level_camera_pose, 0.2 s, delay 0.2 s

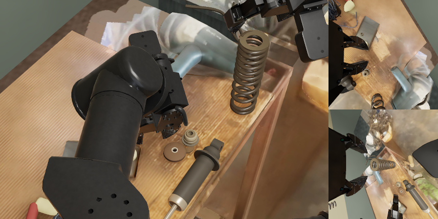R 169 647 736, -17 86 48, -94 0 -33, 87. L -25 829 609, -10 94 32, 96 1 29, 43. Camera 885, 0 78 63, 100 0 0
R542662434483586548406500467087 L494707402490594532596501529043

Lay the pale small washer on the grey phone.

R542662434484586548406500467088 L506707408497599517600501509044
